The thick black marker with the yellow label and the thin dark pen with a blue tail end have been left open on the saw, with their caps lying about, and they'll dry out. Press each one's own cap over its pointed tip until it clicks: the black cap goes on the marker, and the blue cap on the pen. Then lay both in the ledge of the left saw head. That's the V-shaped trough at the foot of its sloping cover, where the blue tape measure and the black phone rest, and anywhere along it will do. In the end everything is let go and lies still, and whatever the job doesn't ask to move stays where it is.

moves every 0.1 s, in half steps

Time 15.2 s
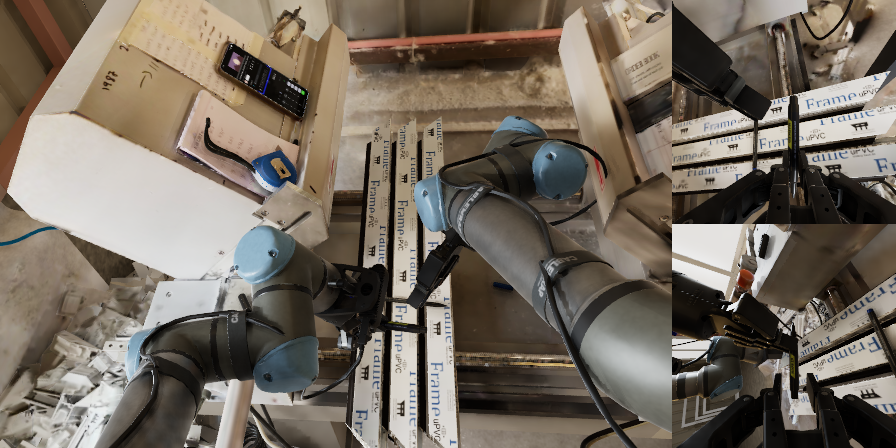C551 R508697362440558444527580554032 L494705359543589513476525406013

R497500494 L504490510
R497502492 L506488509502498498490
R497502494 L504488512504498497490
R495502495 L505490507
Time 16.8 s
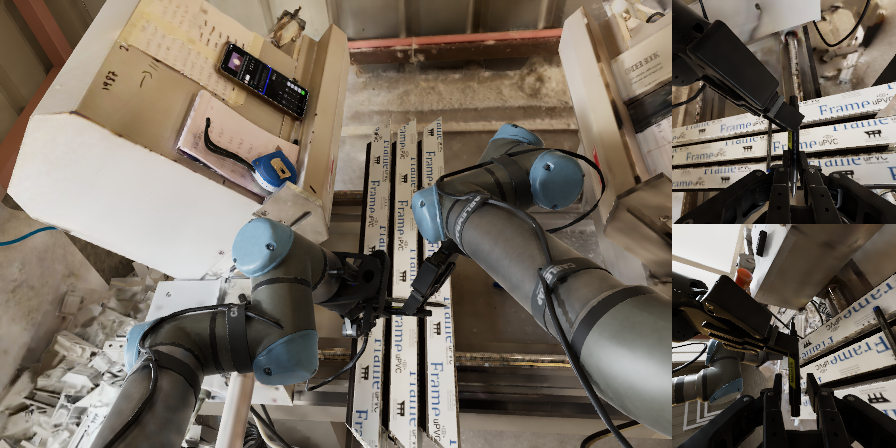C551 R507698360440557444528580553032 L497701363546587517480529406013

L503496504
R497500496 L503496504
L503496504
R498502498 L503496504502498500490
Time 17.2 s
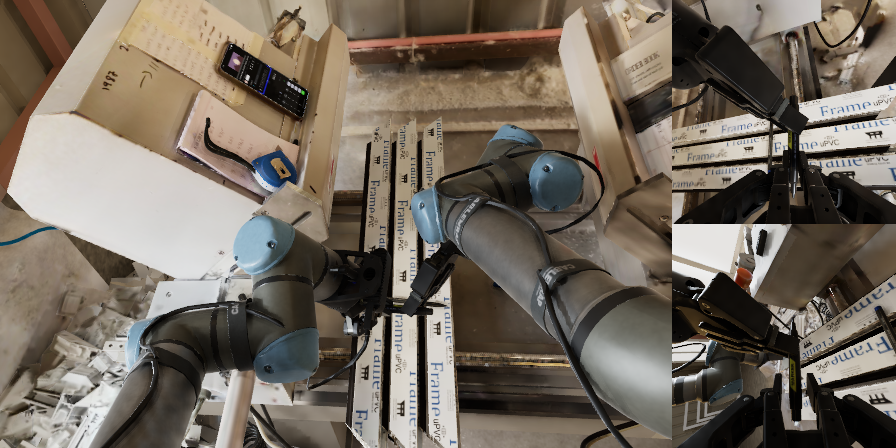C551 R506699360440557444528580553032 L497700363546587517480529406013

R500500498 L503496504
hold
hold
hold
hold
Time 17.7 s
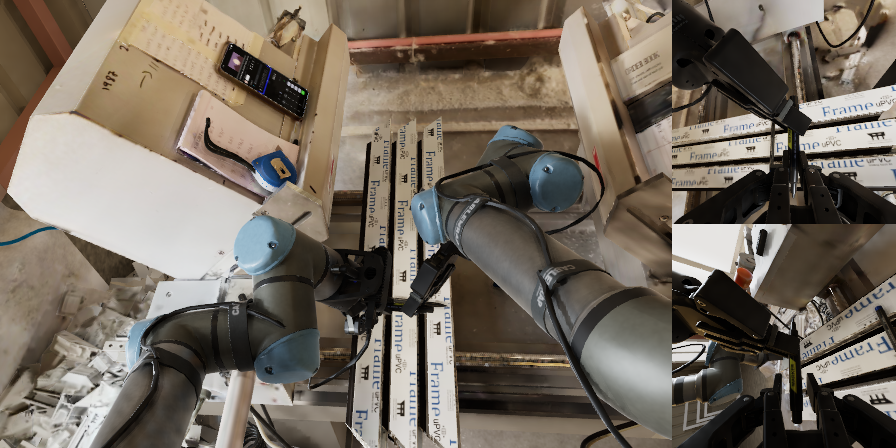C551 R506699360440557444528580553032 L497700364546587518481530406013

R500500500500500498468
R500500500500500498468
R500500500500500500469
R500498500500500500485
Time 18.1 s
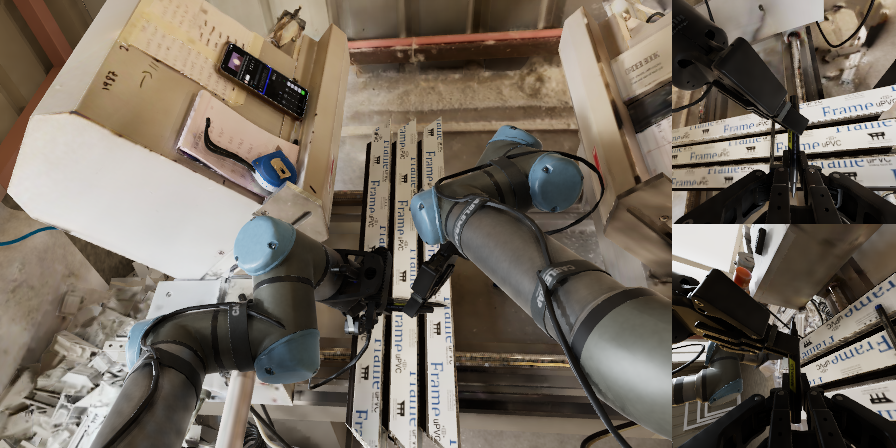C551 R506699359440557444528580553015 L498700364546587518481530406013

R500500500500500500485
R500500500500500500485
hold
hold
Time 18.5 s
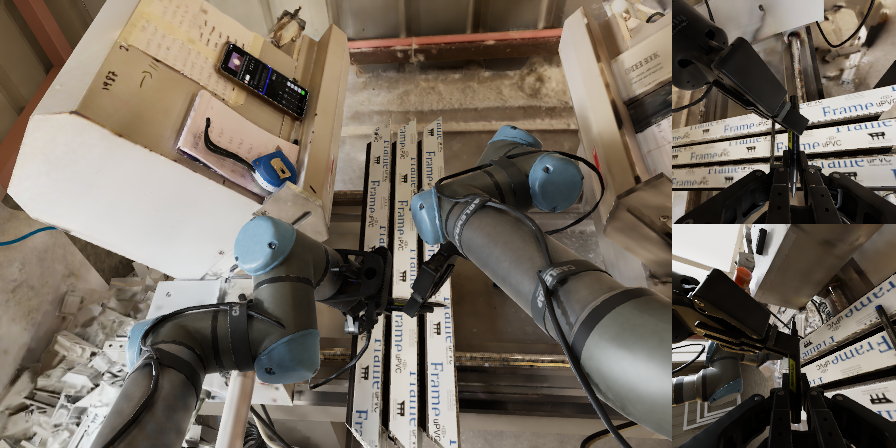C551 R506699359440557444528580553015 L498700364546587518481530406013

hold
hold
L500500500498500498518
L500500500498500498518
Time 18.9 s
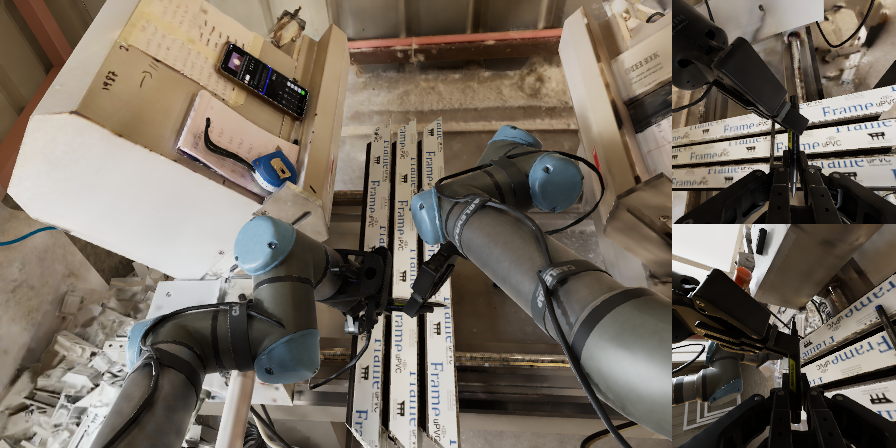C551 R506699359440557444528580553015 L498700364546587518481529406017

L500500500500500500518
L498500502502500502511
hold
hold
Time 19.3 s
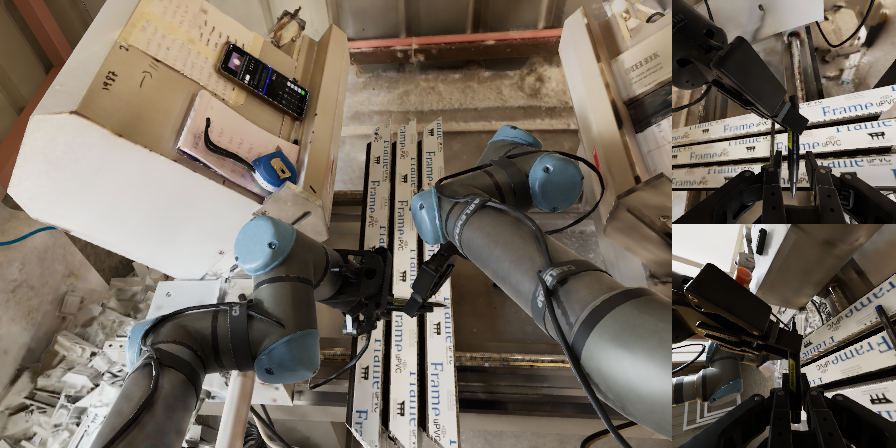C551 R506699359440557444528580553015 L497700364546587518481530406031

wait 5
L494488499
L487480496
L481470495500502502500
L481472495
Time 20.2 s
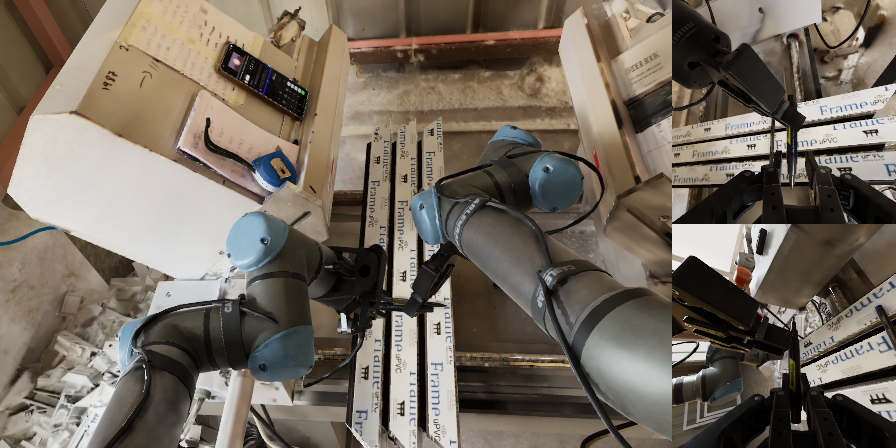C551 R506699359440557444528580553015 L495697363545587518480529406031

R500498502 L477476498501506504500
L473482498501508508500
R503496504 L469484499504510510500
R503498504502500502490 L471484499504510510500
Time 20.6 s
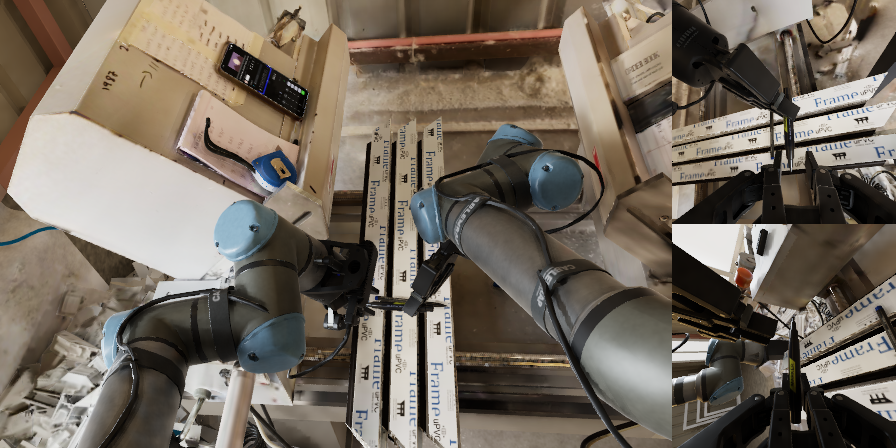C551 R506698360440557444528580553015 L492694362543589516475529408031

R505494507 L469486499504510510500
R506490509505498503490 L467488499502512512500
R508486511505498503490 L465490500504512512500
R508486513505498505490 L467490499504512512500
